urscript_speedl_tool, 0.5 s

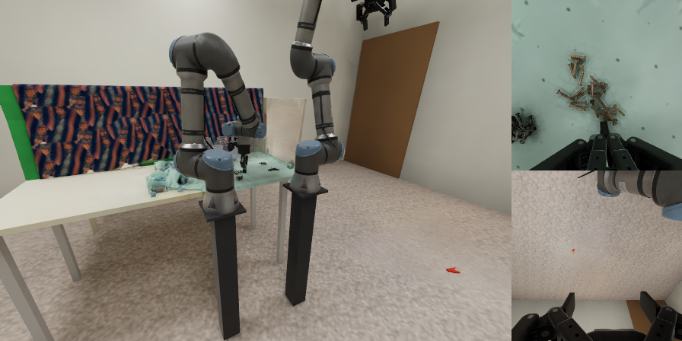R 511 -270 1033, 39 88 28, -52 -5 85, 88. L -67 431 1174, 0 100 0, 14 0 99, 0. Camera 445, 0 34 94, 100 0 0

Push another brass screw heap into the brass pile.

speedl(in_tool([0.000, 0.000, 0.000, 0.00, 0.00, 0.00]), a=5) # right
rq_move(0) # right
speedl(in_tool([0.010, 0.000, 0.000, 0.00, 0.00, 0.00]), a=5) # left
rq_move(254) # left
